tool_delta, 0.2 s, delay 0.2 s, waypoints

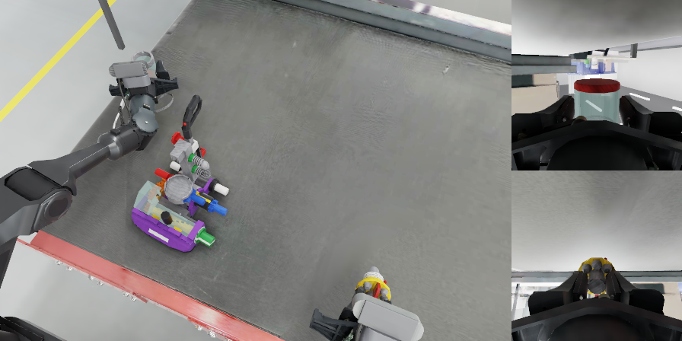R 177 583 96, 31 57 76, -93 -1 38, 20. L -279 676 685, -12 12 99, -99 2 -13, 52. Camera 760, 0 87 49, 100 0 0

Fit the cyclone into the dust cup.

R500500500500501500481 L442465478515495503459
